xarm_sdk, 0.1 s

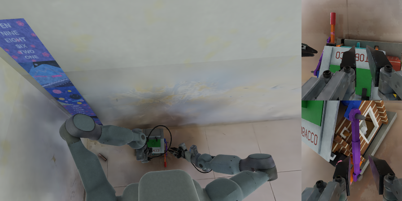R 317 -118 119, 42 65 -63, 53 -74 -41, 27. L 268 42 239, -14 -20 -97, 0 98 -20, 15. Camera 64 36 1572, 41 -3 -91, -8 -100 -1
right.set_servo_cartesian([317.3, -117.8, 118.7, -146.5, -41.4, 12.0])
right.set_gripper_position(223)
left.set_servo_cartesian([268.3, 41.9, 239.4, -168.3, -8.0, 178.3])
left.set_gripper_position(126)

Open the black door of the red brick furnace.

right.set_servo_cartesian([310.4, -125.5, 129.1, -146.1, -41.4, 11.9])
right.set_gripper_position(230)
left.set_servo_cartesian([277.2, 55.5, 221.4, -168.3, -6.0, 169.3])
left.set_gripper_position(127)
